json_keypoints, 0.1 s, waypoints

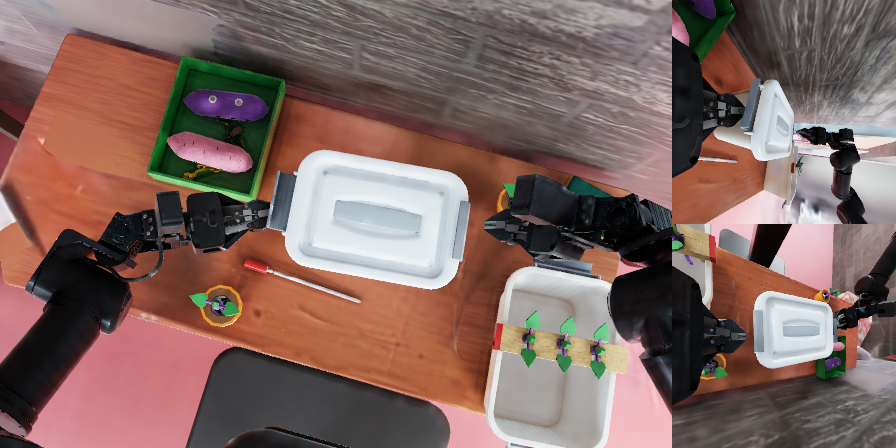R 409 -146 156, -4 57 -82, 100 6 -1, 0. L 353 167 92, 45 -87 -21, -89 -46 0, 0. Camera 203 27 1049, 17 5 -99, 27 -96 0
{"right": {"points": [413.1, -214.7, 254.3, 398.8, -146.9, 155.8, 418.8, -145.8, 155.7]}, "left": {"points": [298.8, 271.5, 117.2, 343.7, 162.7, 91.9, 361.5, 171.8, 91.9]}}

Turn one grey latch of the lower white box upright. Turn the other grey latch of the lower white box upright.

{"right": {"points": [413.2, -215.7, 253.6, 399.0, -147.0, 155.7, 418.9, -145.8, 155.7]}, "left": {"points": [298.0, 274.5, 128.2, 342.9, 165.8, 102.7, 360.7, 174.9, 102.7]}}
